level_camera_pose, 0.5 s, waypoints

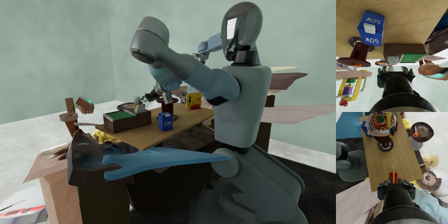R 219 236 1513, -22 96 -15, -57 0 82, 25. L -145 270 1097, -55 51 66, -77 -1 -63, 68. Camera 1052, 0 29 96, 100 1 0
R555559628478596485443500582025 L464567524445551566423499437068

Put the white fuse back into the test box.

L467560522445550567422499437067
